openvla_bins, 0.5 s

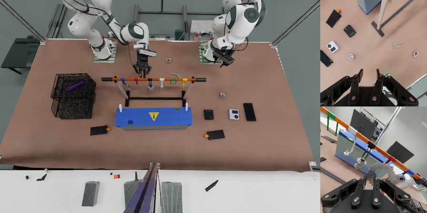R -121 -198 903, 0 100 8, -83 5 -56, 24. L 412 -302 912, 0 32 95, -75 -63 21, 48. Camera 1050, 0 -31 -95

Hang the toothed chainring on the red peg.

128 128 129 128 128 128 1 128 128 128 128 128 128 141
